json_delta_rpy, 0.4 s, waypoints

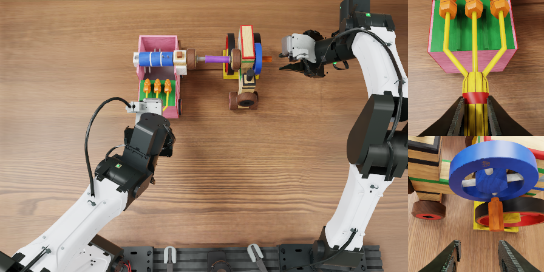R 468 -180 144, 17 72 -68, 97 0 25, 33. L 309 142 127, 72 -3 -70, -4 -100 0, 19. Camera 20 23 905, 32 0 -95, -2 -100 -1

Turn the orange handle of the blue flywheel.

{"right": {"position": {"x": 0.1, "y": 0.0, "z": 0.2}, "grip": 0.37}, "left": {"position": {"x": 11.7, "y": 1.3, "z": -7.5}, "rotation": {"roll": 0.3, "pitch": 0.9, "yaw": 0.8}, "grip": 0.00}}
